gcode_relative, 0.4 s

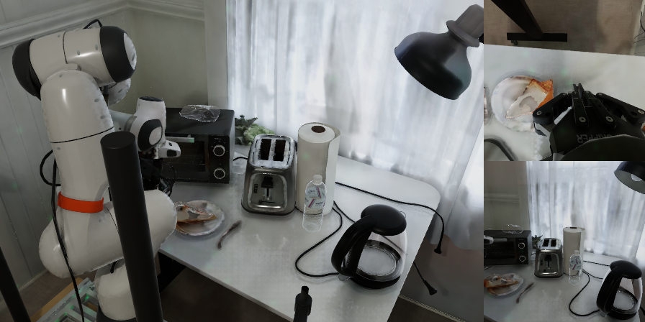R 385 277 70, -17 2 -99, 0 100 2, 7. Camera -408 -518 923, 73 42 -54, 50 -87 0

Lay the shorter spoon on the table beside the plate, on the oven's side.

G91 G1 X2.1 Y3.5 Z-28.3 A-0.1 B0.1 C0.1 S0.0
